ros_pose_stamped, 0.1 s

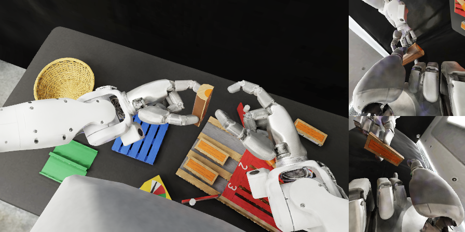R 432 -31 347, 11 99 -3, -97 11 22, 50, tips -49 -67 197, -47 -128 196, -21 -78 98, -2 -81 93, 17 -87 81. L 427 17 285, -15 -99 2, 97 -15 -20, 36, tips -47 77 196, -45 123 195, -19 78 100, 0 81 94, 19 84 83. Camera 197 -11 842, 34 12 -93, 34 -94 0
right_pose: {position: {x: 0.4320, y: -0.0309, z: 0.3473}, orientation: {x: -0.417, y: 0.585, z: 0.520, w: 0.463}}
right_gripper: {position: 0.0501}
right_thumb: {thumb_x: -0.0493, thumb_y: -0.0669, thumb_z: 0.1973}
right_index: {index_x: -0.0467, index_y: -0.1276, index_z: 0.1958}
right_middle: {middle_x: -0.0212, middle_y: -0.0784, middle_z: 0.0979}
right_ring: {ring_x: -0.0024, ring_y: -0.0812, ring_z: 0.0926}
right_little: {little_x: 0.0170, little_y: -0.0869, little_z: 0.0814}
left_pose: {position: {x: 0.4270, y: 0.0172, z: 0.2853}, orientation: {x: 0.484, y: 0.507, z: -0.585, w: 0.408}}
left_gripper: {position: 0.0362}
left_thumb: {thumb_x: -0.0467, thumb_y: 0.0771, thumb_z: 0.1962}
left_index: {index_x: -0.0454, index_y: 0.1227, index_z: 0.1953}
left_middle: {middle_x: -0.0188, middle_y: 0.0783, middle_z: 0.1003}
left_ring: {ring_x: -0.0003, ring_y: 0.0814, ring_z: 0.0939}
left_little: {little_x: 0.0193, little_y: 0.0841, little_z: 0.0827}

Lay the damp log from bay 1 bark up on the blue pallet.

right_pose: {position: {x: 0.4326, y: -0.0477, z: 0.3581}, orientation: {x: -0.416, y: 0.585, z: 0.518, w: 0.464}}
right_gripper: {position: 0.0533}
right_thumb: {thumb_x: -0.0490, thumb_y: -0.0675, thumb_z: 0.1972}
right_index: {index_x: -0.0465, index_y: -0.1271, index_z: 0.1958}
left_pose: {position: {x: 0.4270, y: 0.0172, z: 0.2853}, orientation: {x: 0.484, y: 0.506, z: -0.585, w: 0.408}}
left_gripper: {position: 0.0183}
